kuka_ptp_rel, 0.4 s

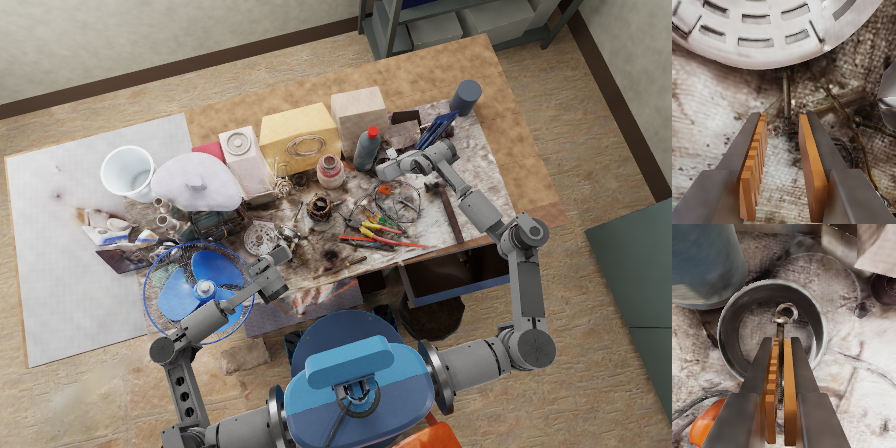R joints 12 71 -38 84 61 10, 624 -316 67, 41 7 -91, 17 -98 1, 2. L joints -8 81 -79 -70 82 -84, 432 147 22, 21 -2 -98, 21 -98 7, 15. Camera 175 3 1348, 23 -7 -97, -28 -96 0

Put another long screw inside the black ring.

R: GRIP(0.0)
L: PTP_REL {A1 0.66, A2 -0.10, A3 -0.07, A4 0.59, A5 -0.22, A6 -0.05}
L: GRIP(14.0)
